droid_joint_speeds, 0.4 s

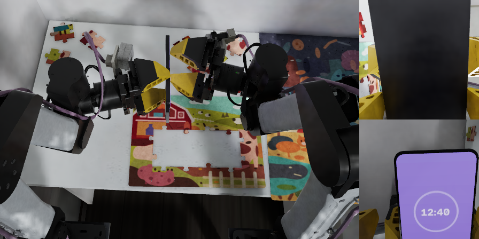R joints 14 108 36 71 -64 90, 334 5 169, 21 98 0, -1 0 -100, 94. L joints -10 99 23 72 63 -87, 295 28 160, 29 -96 -3, 1 -3 100, 74. Camera -17 10 730, 39 -3 -92, 4 -100 5

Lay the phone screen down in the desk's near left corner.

[-0.26, -0.08, -0.11, 0.04, -0.25, -0.01, 0.00, 0.14, -0.96, -0.16, -1.41, -0.47, 0.74, 0.34]
